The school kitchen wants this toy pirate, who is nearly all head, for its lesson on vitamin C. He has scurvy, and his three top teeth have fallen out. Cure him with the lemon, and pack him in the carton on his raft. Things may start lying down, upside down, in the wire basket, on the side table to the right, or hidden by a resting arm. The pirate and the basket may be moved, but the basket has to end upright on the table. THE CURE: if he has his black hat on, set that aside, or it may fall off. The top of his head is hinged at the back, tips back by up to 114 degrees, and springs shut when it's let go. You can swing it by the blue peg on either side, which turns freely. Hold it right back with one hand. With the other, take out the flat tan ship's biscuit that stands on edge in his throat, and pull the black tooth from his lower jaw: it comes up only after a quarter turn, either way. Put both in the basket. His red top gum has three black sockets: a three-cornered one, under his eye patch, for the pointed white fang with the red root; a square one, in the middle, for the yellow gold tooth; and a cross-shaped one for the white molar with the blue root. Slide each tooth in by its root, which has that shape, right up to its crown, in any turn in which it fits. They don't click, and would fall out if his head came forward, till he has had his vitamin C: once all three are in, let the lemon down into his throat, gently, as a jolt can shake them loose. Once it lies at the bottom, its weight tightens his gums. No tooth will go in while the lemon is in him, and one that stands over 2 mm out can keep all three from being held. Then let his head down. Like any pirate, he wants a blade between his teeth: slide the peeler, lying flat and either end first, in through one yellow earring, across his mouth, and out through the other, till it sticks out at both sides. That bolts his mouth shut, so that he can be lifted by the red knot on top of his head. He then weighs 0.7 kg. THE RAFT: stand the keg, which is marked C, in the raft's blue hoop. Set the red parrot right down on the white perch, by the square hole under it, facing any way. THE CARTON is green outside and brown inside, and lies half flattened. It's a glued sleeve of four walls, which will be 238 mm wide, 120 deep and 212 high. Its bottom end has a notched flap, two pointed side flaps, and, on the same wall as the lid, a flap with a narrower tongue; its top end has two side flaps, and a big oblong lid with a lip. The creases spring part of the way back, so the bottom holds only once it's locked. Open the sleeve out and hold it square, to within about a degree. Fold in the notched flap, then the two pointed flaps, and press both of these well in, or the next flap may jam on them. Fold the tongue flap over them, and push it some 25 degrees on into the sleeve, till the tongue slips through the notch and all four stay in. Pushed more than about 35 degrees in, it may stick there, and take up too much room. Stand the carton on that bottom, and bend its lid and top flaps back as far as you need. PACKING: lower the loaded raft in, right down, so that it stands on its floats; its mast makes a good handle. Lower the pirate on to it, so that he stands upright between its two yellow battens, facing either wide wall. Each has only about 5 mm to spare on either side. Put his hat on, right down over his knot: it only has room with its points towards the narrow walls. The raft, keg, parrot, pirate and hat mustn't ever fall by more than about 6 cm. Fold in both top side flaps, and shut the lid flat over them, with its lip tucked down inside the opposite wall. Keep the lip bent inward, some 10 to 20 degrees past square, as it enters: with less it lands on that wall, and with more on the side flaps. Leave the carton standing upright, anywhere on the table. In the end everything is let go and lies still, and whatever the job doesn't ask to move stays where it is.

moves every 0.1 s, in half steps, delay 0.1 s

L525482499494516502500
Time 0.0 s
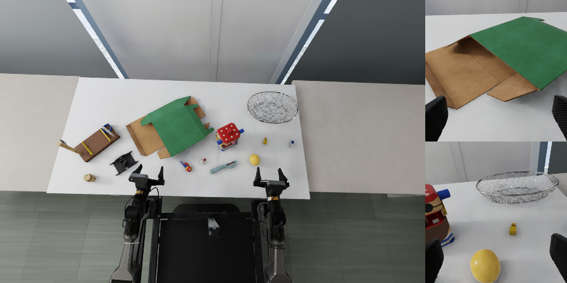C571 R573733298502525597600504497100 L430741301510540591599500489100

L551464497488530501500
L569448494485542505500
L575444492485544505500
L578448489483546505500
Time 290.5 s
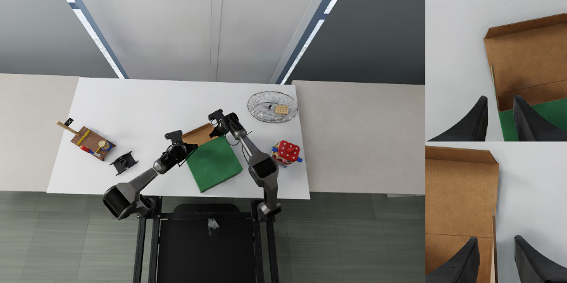C571 R515753354489598517583500555033 L465734322494592539598497521025

R487536506 L516418485533542492500
R492522500 L518418484533544490500
R493510498502498499467 L520418484535544490475
R495506497502498501467 L520418484535544490475
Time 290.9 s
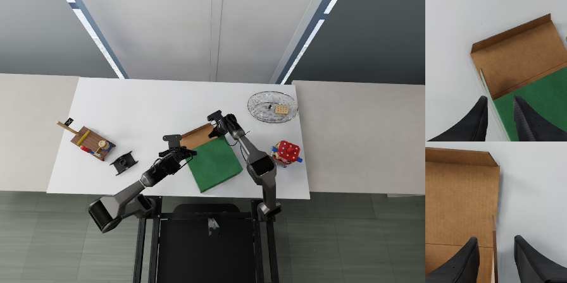C571 R515757355489598517583500555011 L468720318511583554599491495006

R495506497501498502482 L520416484535544492488
R495506497 L520414484535544492500
R495506497 L520414482535544492500
R495506497 L522414481535544490500
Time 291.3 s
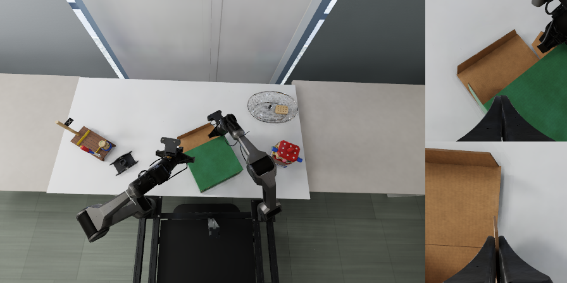C571 R514757355488598518584500555003 L470709315525574563596490473000

R497506497 L523414479535544490500
R497506497 L522416477532542488500
R497504497 L516438485524528491500
R497506497 L515440487522526491500
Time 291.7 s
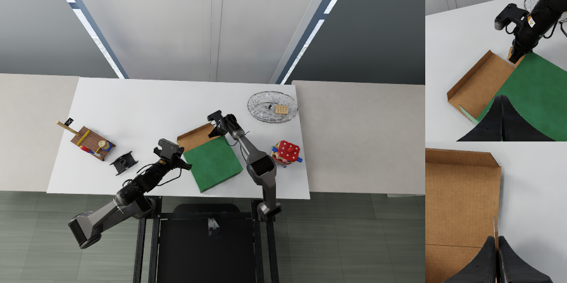C571 R514757355488598518584500554003 L473699311542563565586493450000

R497506497 L514438490522524489500
R497504497 L514434490524526489500
R497504497 L512442492519518488500
R497506497 L511446495518514490500
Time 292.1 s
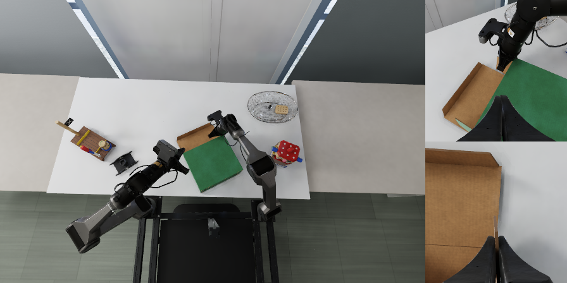C571 R514757355488598518584500554003 L474693309552557564579496439000

R497506497 L507450496516512491500
R498504499 L505450496516512491500
R497504497 L507452496516512489500
R497504497 L507452496514510490500
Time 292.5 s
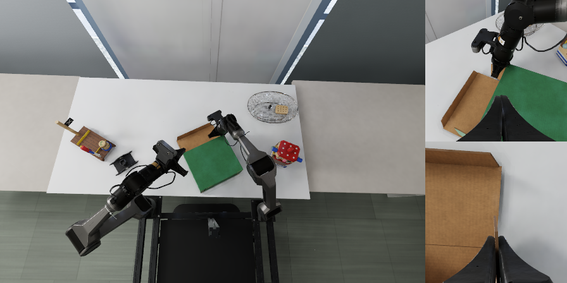C571 R514757355488598517584500554003 L475690308557553562574499433000

R497506497 L508454498514510490500
R497506497 L506454498514510490500
R497506497 L504456499514508490500
R497504497 L502462499512504490500
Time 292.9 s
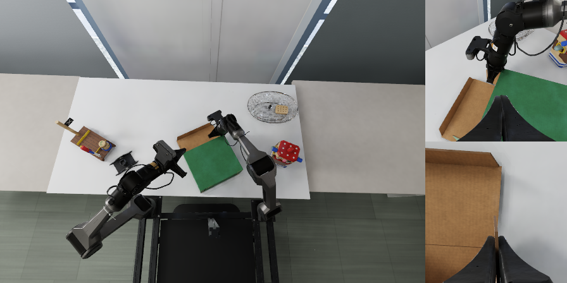C571 R514757355488598517584500554003 L476687307561551561571500429000

R497504497 L502466501510500491500
R498506499 L501470504508498491500
R498504499 L499470504508498491500
R498504499 L499472504508498493500
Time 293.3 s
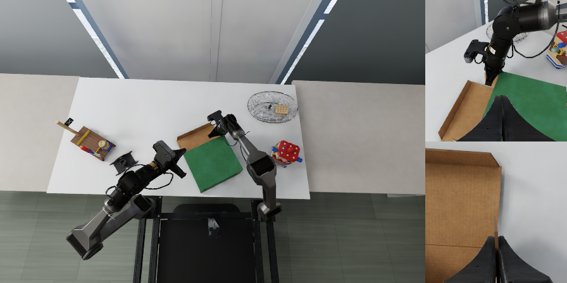C571 R514757355488598518584500554003 L476687307561550561570500429000

R498504499 L499472504508498493500
R498504499 L499472504508498493500
R498504499 L501470504506500492500
R498504499 L501470504506500492500
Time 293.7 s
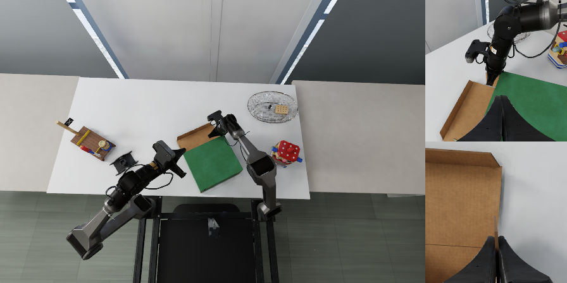C571 R514757355488598518584500555003 L476687307561550561570501429000

R498504499 L502472501506500492500
R498504499 L501476504507498494500
R499504498 L501478504507498494500
R499504498 L499478504507498494500
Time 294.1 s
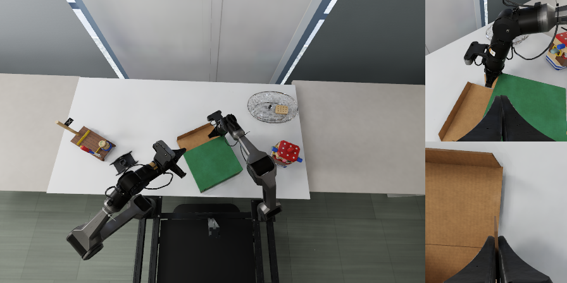C571 R514757355488598518583501555003 L476686307562550561570500429000

L501476504507498494500
L501476504506498492500
L501476504506498492500
L501476504506500492500
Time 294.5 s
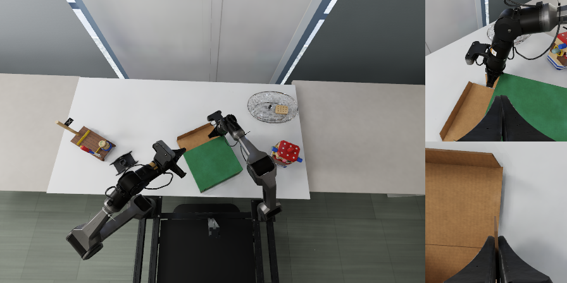C571 R514757355487598518583501555003 L476686307561550561570500429000

L501478504507500494500
L501476502507500494500
L499478504507498494500
R501476502509500502498 L499478504507498494500
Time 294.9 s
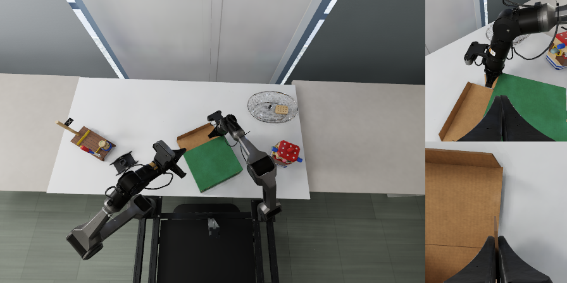C571 R514757355487598518583501555003 L476686307562550561570500429000

R501448502516500506498 L499478504507498494500
R504412505529502512498 L499478504507498494500
R501378512543504519498 L499478504506498492500
R499358519550504523498 L499478504506498492500
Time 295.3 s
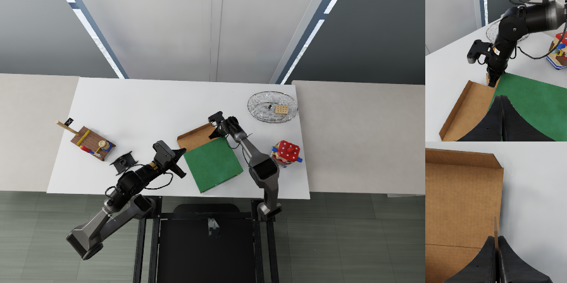C571 R514749353482594529583498556003 L476686307562550561570501429000

R499352523554506526498 L499478504507498494500
R501360525554506526498 L501478504507498494500
R504366522554508526498 L499478504507498494500
R504374522554508528498 L499478504504498493500
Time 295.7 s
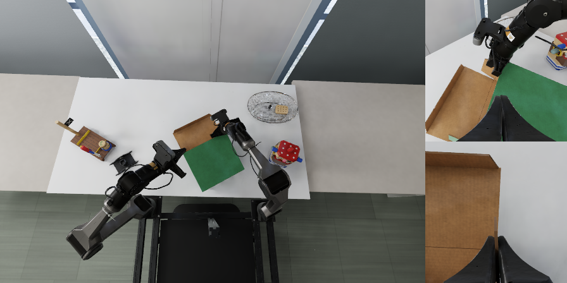C571 R514734355474583549584494554003 L476686307562549561570501429000

R504380522554506528498 L499478504506498492500
R502386522555506530498 L501478502506498492500
R504392522555504530498 L501478504507498494500
R506406521550504527498 L499478504507498494500
